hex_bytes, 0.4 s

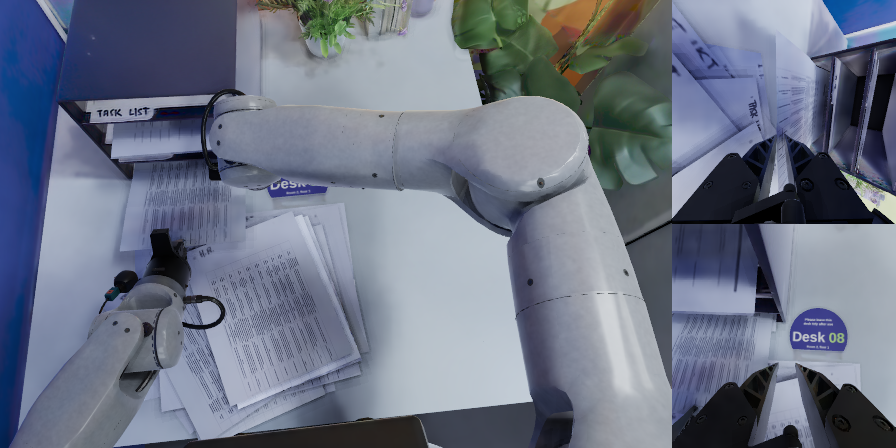R -132 739 363, -9 96 27, 99 6 12, 19. L -261 782 260, -6 69 72, -6 -73 68, 9. Camera 853, 0 93 36, 100 0 0

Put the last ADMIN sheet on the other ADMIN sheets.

68898D79F81B81774FC108039059A38B47FC804FFF
